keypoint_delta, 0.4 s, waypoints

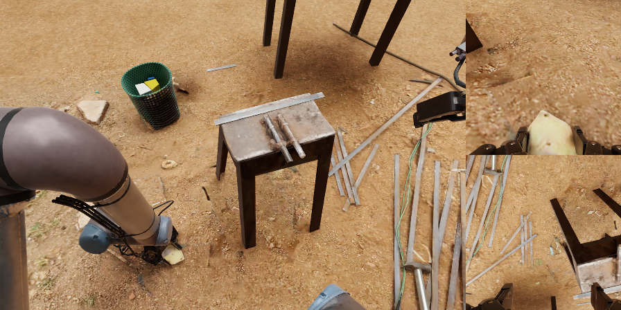R 347 339 315, -2 88 48, -100 -1 -2, 88. L -201 947 268, 53 78 -33, -49 -4 -87, 56. Camera 961, 0 81 58, 100 0 0

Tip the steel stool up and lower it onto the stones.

L516467508536502554486498489
